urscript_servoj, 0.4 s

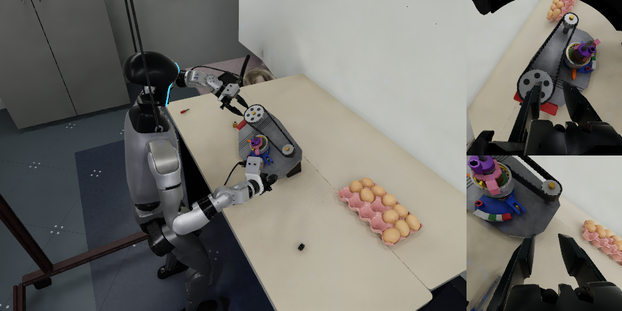R joints -10 -27 -10 -23 0 25 36, 330 -159 87, 84 45 -30, 53 -76 37, 35. L joints -66 76 -42 -16 -51 37 -22, 354 123 167, 62 -54 -58, -78 -48 -39, 33. Camera -68 -805 863, 28 68 -67, 93 -38 0
servoj([-0.1762, -0.4653, -0.1804, -0.4064, -0.0059, 0.4424, 0.6320]) # right
rq_move(146) # right
servoj([-1.1605, 1.3252, -0.7286, -0.2797, -0.8839, 0.6540, -0.3785]) # left
rq_move(152) # left

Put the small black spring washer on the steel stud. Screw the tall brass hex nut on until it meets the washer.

servoj([-0.0689, -0.2273, -0.2896, -0.6723, -0.0654, 0.7761, 0.3325]) # right
rq_move(142) # right
servoj([-1.1856, 1.3572, -0.7499, 0.2452, -0.9585, 0.7419, -0.6904]) # left
rq_move(149) # left
